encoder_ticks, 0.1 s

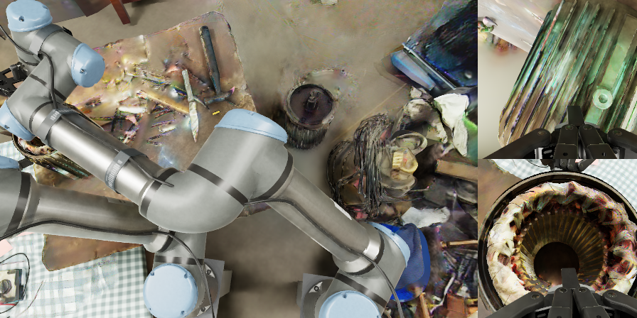R joints -25 -142 -38 -80 116 -76, 375 590 207, -33 32 -89, 61 79 6, 0. L joints 4 -129 -78 -130 53 -42, 264 675 139, 66 -68 -31, 55 72 -42, 0. Camera 81 -15 975, 29 12 -95, 14 -99 -8
1769,438,1612,1133,3369,1178,0,2090,575,1164,573,2647,1570,0

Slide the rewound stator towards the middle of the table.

1770,437,1614,1132,3370,1177,0,2091,572,1169,567,2649,1572,0
